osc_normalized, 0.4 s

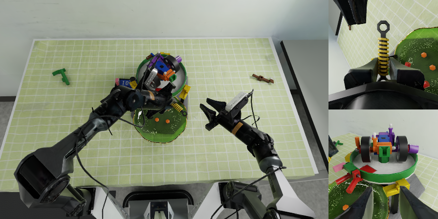R 299 -184 229, 75 61 -24, 63 -77 1, 28. L 302 -59 240, 27 -63 -73, -50 56 -66, 17. Camera -3 1 868, 41 -4 -91, -4 -100 3

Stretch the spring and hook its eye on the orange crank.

[0.001, 0.000, 0.003, 0.000, 0.000, 0.000, 0.43, 0.006, 0.122, 0.073, -0.062, 0.110, 0.149, 1.00]
